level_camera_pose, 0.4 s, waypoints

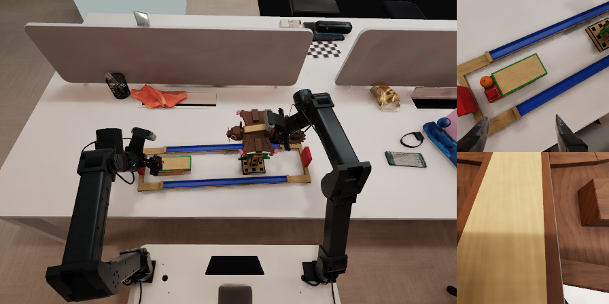R 160 735 527, -68 73 3, -3 -7 100, 31. L -236 700 403, 33 79 52, 92 -14 -37, 63. Camera 915, 2 85 53, 100 -2 0
R540684382432573503497493600031 L441675351533579552592486463063

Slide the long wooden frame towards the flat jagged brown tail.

R539686379429571496494499600000 L441676350532580551592486464064
